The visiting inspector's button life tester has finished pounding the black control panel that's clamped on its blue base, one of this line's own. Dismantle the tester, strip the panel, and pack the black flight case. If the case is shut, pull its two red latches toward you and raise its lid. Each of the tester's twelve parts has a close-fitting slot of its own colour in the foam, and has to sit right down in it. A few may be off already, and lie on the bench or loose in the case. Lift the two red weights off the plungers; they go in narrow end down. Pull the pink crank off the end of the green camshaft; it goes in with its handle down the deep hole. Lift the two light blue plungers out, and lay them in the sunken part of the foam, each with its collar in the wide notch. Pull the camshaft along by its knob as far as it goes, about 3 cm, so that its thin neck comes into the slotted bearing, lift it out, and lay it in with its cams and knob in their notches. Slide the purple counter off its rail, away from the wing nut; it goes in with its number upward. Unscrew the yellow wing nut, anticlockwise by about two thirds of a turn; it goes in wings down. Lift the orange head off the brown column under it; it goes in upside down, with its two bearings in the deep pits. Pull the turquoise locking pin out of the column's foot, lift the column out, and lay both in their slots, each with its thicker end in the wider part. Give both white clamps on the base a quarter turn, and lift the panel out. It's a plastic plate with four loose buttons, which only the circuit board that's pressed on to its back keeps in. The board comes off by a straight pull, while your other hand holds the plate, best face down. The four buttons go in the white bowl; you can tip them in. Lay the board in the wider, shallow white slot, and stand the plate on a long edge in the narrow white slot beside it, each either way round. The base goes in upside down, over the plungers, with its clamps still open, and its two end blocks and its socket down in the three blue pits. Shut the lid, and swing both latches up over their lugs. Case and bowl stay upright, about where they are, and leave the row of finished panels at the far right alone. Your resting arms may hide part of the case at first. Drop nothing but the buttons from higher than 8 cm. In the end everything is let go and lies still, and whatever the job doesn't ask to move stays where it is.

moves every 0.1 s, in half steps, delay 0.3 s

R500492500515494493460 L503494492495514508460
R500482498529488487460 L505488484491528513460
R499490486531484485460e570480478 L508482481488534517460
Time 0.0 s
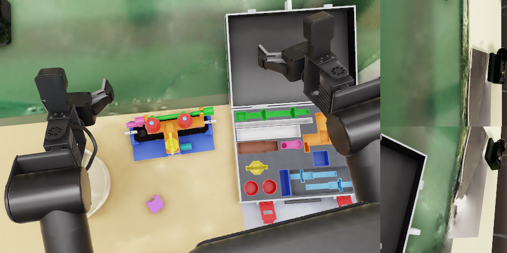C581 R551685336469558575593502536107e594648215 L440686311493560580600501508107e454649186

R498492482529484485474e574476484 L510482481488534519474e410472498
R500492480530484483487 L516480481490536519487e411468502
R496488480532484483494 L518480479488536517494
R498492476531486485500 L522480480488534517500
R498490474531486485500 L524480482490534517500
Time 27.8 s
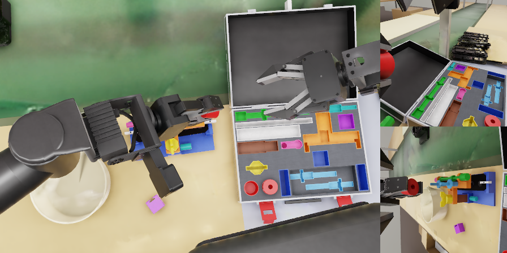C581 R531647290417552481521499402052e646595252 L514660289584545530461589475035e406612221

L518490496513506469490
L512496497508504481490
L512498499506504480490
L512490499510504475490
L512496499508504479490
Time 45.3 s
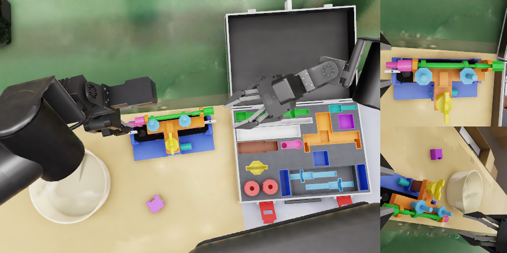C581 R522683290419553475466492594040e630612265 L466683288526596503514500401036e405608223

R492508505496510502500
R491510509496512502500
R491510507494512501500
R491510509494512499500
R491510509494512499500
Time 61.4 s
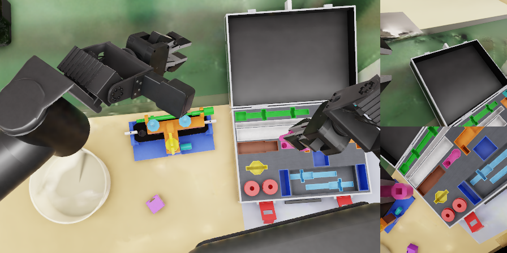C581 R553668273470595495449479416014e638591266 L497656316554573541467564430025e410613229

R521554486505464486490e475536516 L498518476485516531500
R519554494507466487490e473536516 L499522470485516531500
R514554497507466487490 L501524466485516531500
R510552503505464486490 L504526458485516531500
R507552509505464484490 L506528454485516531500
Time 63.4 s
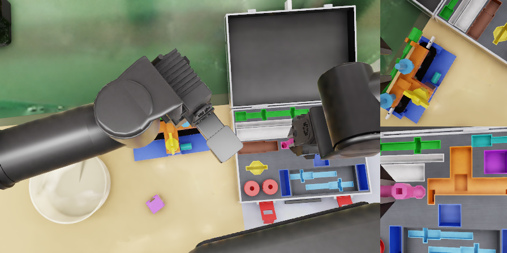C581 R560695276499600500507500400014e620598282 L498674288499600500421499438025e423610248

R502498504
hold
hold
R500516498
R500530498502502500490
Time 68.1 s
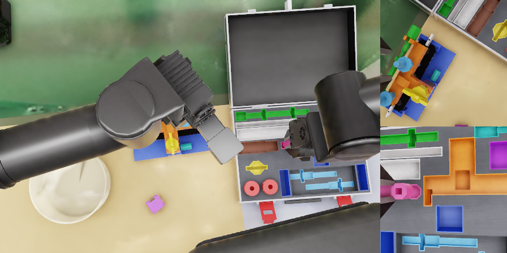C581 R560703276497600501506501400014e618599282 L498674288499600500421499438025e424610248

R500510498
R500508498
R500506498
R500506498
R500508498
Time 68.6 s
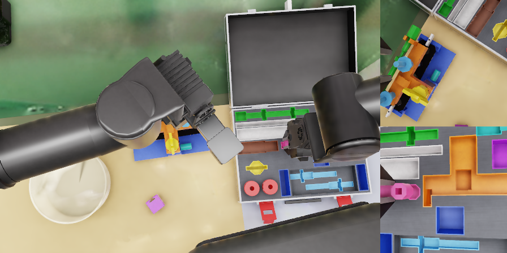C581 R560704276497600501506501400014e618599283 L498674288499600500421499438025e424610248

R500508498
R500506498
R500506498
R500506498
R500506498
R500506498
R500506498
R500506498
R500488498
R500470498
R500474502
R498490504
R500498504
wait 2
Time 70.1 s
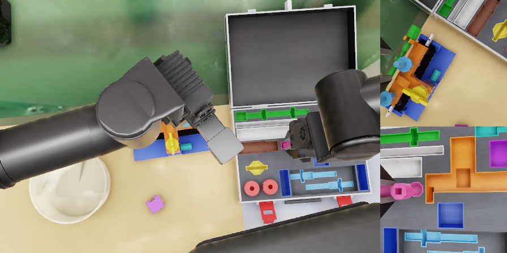C581 R560701275497600500506501400014e619598283 L498674288499600500421499438025e424610248

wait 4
R502504500
R502510500
R502512498
R502514496
R500516496
R501516494
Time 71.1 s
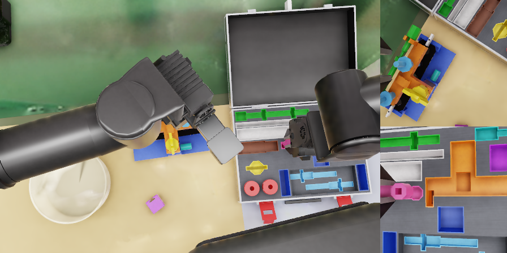C581 R560701276497600502506502400014e618598283 L498674288499600500421499438025e424610248

R501518494
R501522494
R501520494
R503514492
R503512494
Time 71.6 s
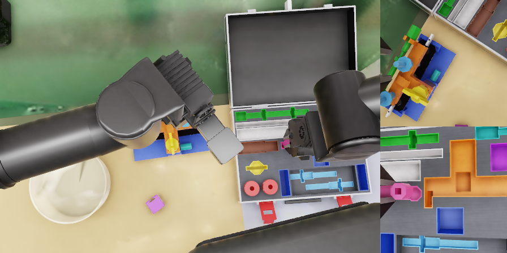C581 R560703276497600501507501400014e618599283 L498674288499600500421499438025e424610248

R500500500
R500500500
R500496500
R500494498
hold
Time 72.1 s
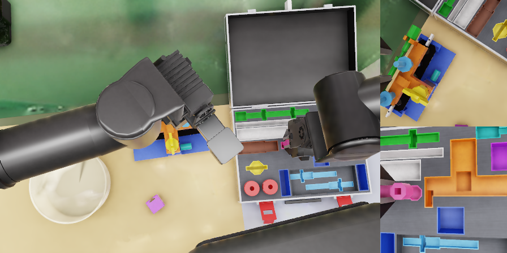C581 R560703276497600501506501400014e618599283 L498674288499600500421499438025e424610248

hold
hold
R500466498
R501432494502500502490
R496450502
R498484504
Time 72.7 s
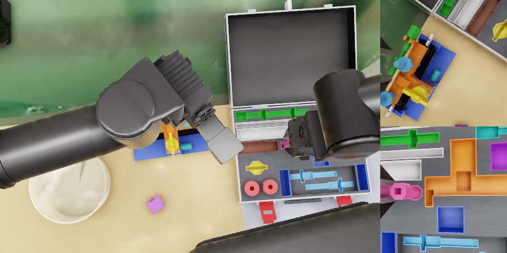C581 R560700275498600500506500400014e619598283 L498674288499600500421499438025e424610248

hold
hold
R500514500
R500526500498500500490
R501522492
R501520494
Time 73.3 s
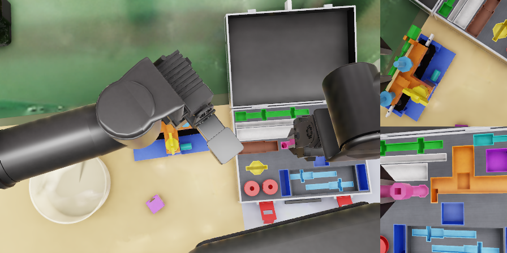C581 R560694276496600503506503400014e620595282 L498674288499600500421499438025e424610248

R500520496
R501520494
R501518492
R501512494
R501510494e493496505
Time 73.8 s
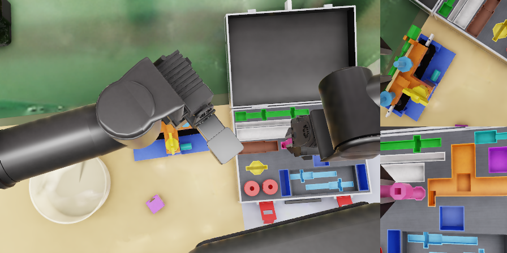C581 R560699276496600502506502400014e619597282 L498674288499600500421499438025e424610248

R498510496e493496505
R500510500
R500510500
R500508498
R499504494
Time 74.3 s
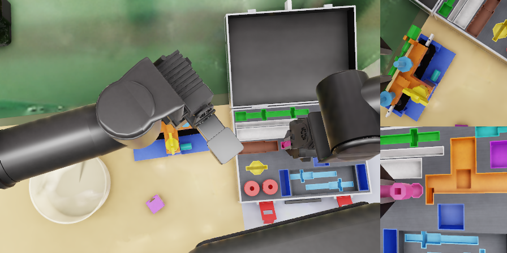C581 R560701276496600501506501400014e619597283 L498674288499600500421499438025e424610248

R499502494
R498502496
hold
hold
hold
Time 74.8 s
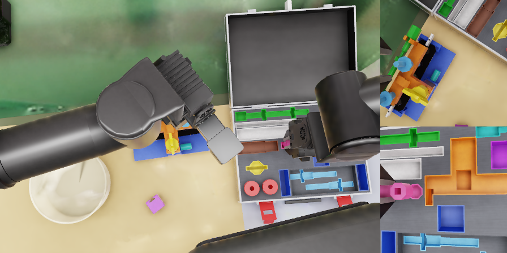C581 R560702276496600501506501400014e618598283 L498674288499600500421499438025e424610248

hold
R500504500
R500506500
R502508498
R500508498
R500508498
R500508498
R502508498
R502506498
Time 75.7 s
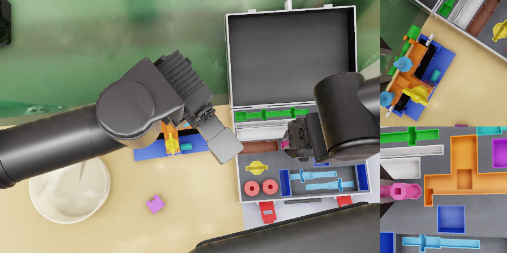C581 R560704276496600501506501400014e618598283 L498674288499600500421499438025e424610248

R500506498
R500506498
R500506498
R502506498
R500504498
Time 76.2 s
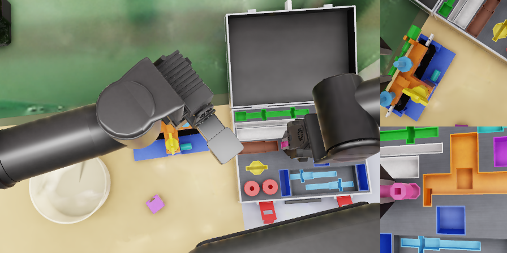C581 R560705276496600501506501400014e617599283 L498674288499600500421499438025e424610248

hold
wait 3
R502506500
R502512500
R500516498
R500516498
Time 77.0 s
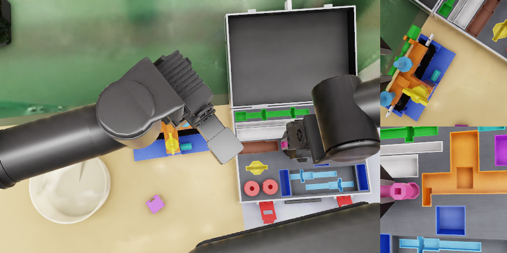C581 R560706276496600501506501400014e617600283 L498674288499600500421499438025e424610248

R500510498
hold
R500500500498498500514
hold
hold
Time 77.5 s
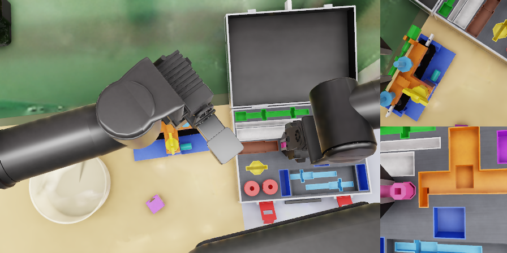C581 R560709275496600501506501400014e616601283 L498674288499600500421499438025e424610248

R500498502500500500493
R500498502500500500491
R500500502500500500493
hold
hold
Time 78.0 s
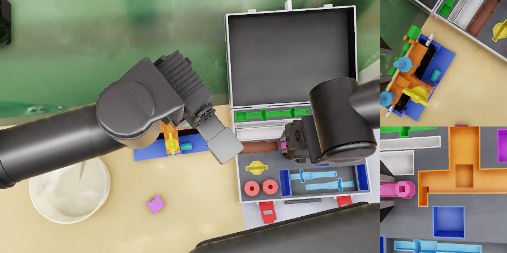C581 R560709275496600500507500400019e616601283 L498674288499600500421499438025e424610248

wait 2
R500480500
R500460500
R498430504
R497408506
R497438510
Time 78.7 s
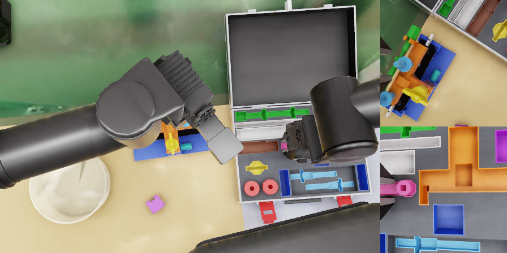C581 R560706275497600499507499400018e617599283 L498674288499600500421499438025e424610248

R497478512
hold
hold
hold
R503488490494516499483 L500500500504516498500
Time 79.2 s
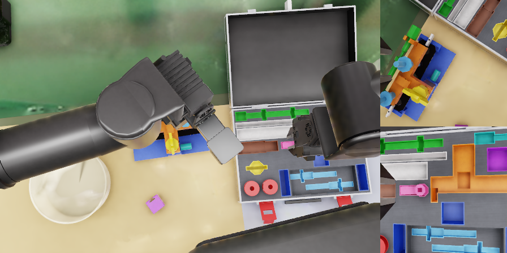C581 R560694275496600500507500400018e620594283 L498674288499600500421499438025e423609248

R504476482488530499483 L500498500506532499500
R499472486486536499492 L494498501506536501500
R497472486486538499500 L494498503508536501500
R493472489486538499500 L494498503508538499500
R493474491484536499500 L492498501506538499500
R488476497486536499500 L490500503506536501500
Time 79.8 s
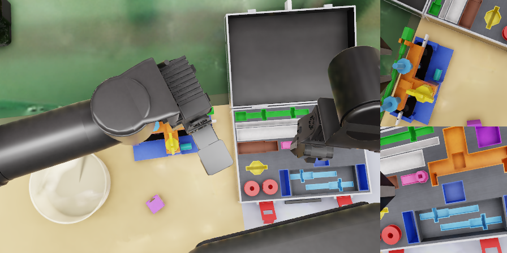C581 R560688270496599489480488403000e622593282 L499674287501600505407503464025e422606249

R486474499486538499500 L490500503508536501500
R484476499486538499500 L492500501508536501500
R484476501486536497500 L492500501508538501500
R484478501484536497500 L492500501508538501500
R482480502486536499500 L490500501506536501500
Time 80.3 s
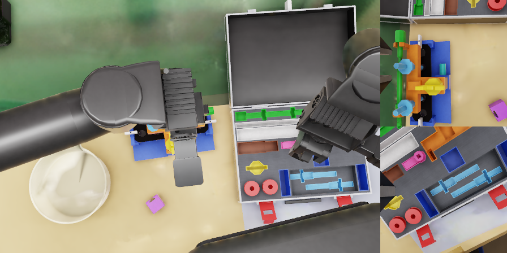C581 R556681268491597476449475418000e625591280 L498674287504599511400505499025e420601250

R480482504486538497500 L492500501506536501500
R478482502484538497500 L492500501508536499500
R475484506484536499500 L494500499506538499500
R475484506486536497500 L492500499506538501500
R473486508486536497500 L494500501508538501500
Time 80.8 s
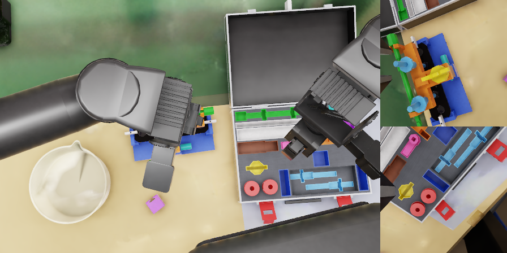C581 R549675268483593466425466444000e627590279 L497674286510598515406504534025e420597252

R473486508484536499500 L498500500506538499500
R471488509484536497500 L498500498506538499500
R471492509484536497500 L498500500508536501500
R469492509484536499500 L500500498506538501500
R471494509484536497500 L502500498506538499500
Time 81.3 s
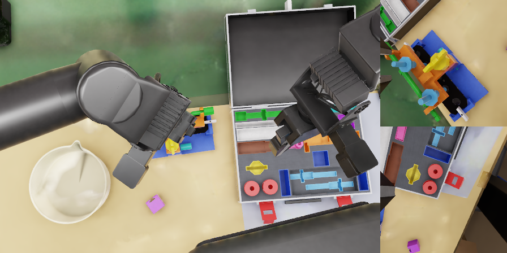C581 R541670270472588461411462476000e628590278 L496675286516597516424501565025e420594253

R471494511484536497500e507516491 L502498500504522498500
R469494511484536499500e505518490
R467496511482536498500
R465496511482536498500
R465498515484536499500
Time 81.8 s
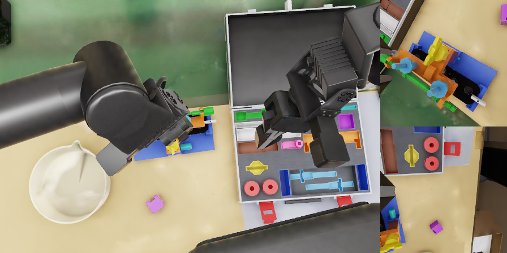C581 R534668273462583460408462509000e629591277 L496675285519597516438499579025e420593254

R465500513484536499500
R465502515484536499500
R467502515484534499500
R467504515484534499500
R466506517484536499500
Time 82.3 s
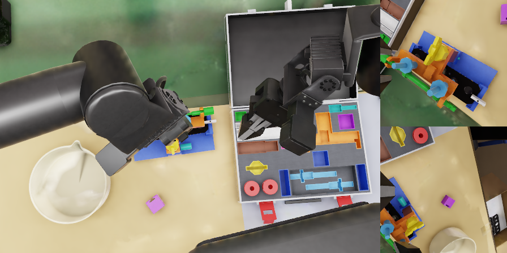C581 R524668278449578464418469548000e628594277 L496675285519597516438499579025e420592254

R469508515484536499500
R470510517484534499500
R472512518484534501500e492526497
R472514520484536499500e492528495
R474520518482536498500
